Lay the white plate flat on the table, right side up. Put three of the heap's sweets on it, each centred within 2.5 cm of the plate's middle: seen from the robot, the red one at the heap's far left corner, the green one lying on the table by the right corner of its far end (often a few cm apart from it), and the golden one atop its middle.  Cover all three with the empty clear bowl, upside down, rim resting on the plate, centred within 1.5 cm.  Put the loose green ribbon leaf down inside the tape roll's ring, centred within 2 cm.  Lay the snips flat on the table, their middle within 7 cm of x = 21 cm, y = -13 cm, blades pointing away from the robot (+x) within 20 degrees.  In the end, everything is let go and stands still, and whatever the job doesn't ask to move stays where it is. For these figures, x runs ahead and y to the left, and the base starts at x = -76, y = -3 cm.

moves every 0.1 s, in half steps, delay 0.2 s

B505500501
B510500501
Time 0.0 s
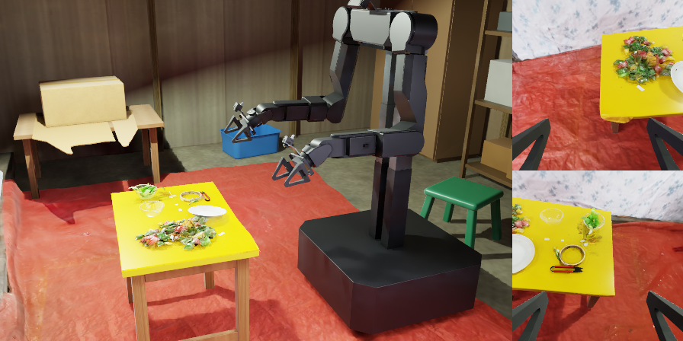C520 R470645753418553476464487593099e577623802 L517646629423552464466514593099e630623664

B515499500
B519499500
B520499500
B521498500
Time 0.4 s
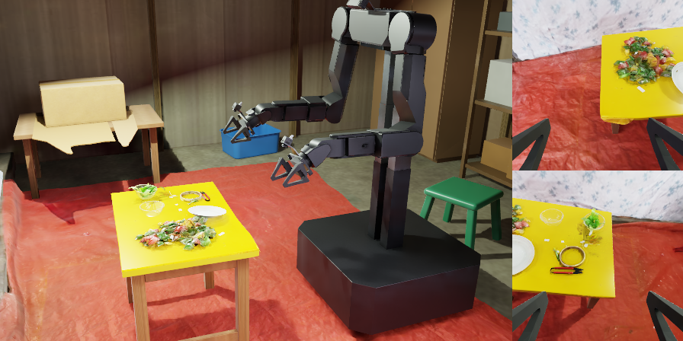C520 R468645752418553476464487593099e576623801 L515646629423552464466514593099e628623663

B521498500
B520498500
B520498500
B520498500
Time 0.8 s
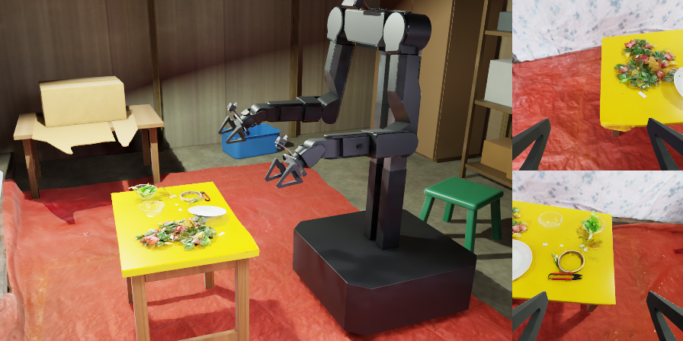C520 R464645750418553476464487593099e571623800 L510646627423552464466514593099e623623662

B520498500
B521498500
B521498500
B521498500
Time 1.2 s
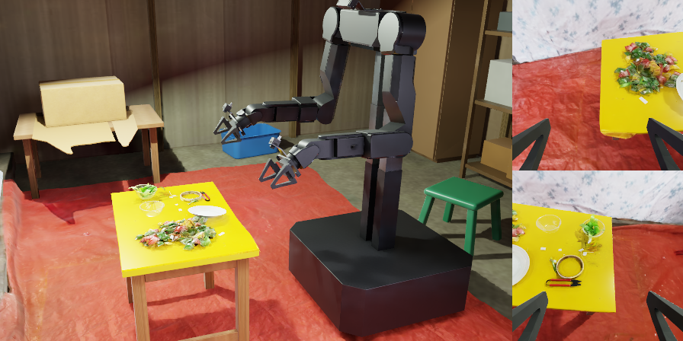C520 R459645749418553476464487593099e566623798 L506646626423552464466514593099e619623660

B521498500
B520498500
B520498500
B520497500
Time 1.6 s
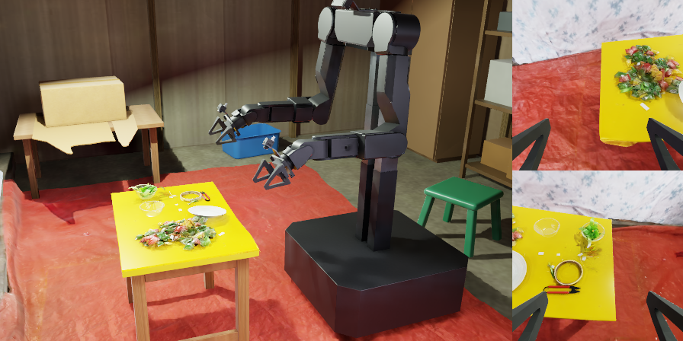C520 R454645747418553476464487593099e561623797 L501646624423552464466514593099e614623659

B520497500
B521497500
B521498499
B521498499
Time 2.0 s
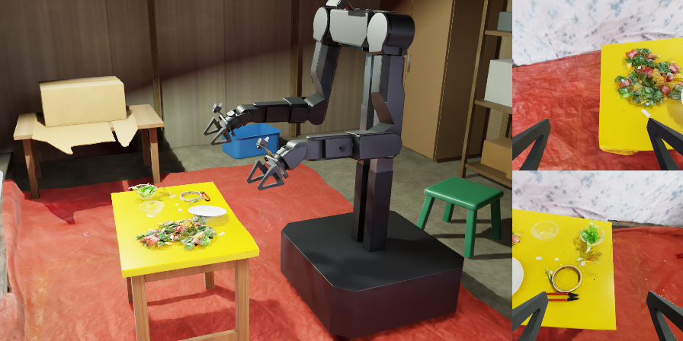C520 R449645746418553476464487593099e556623795 L496646623423552464466514593099e609623658

B521498500
B520498500
B520498500
B520498500
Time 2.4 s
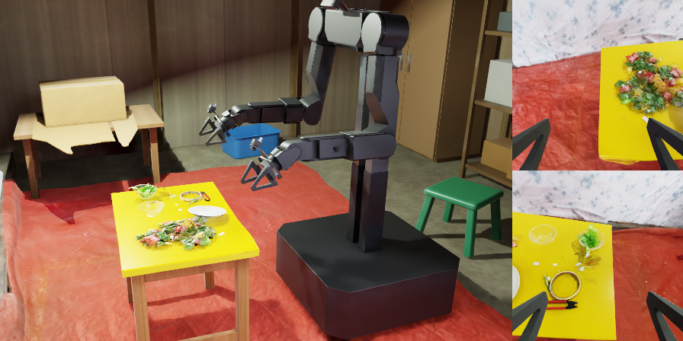C520 R444645745418553476464487593099e552623794 L491646621423552464466514593099e604623656

B520498500
B520498500
B521498500
B521498500
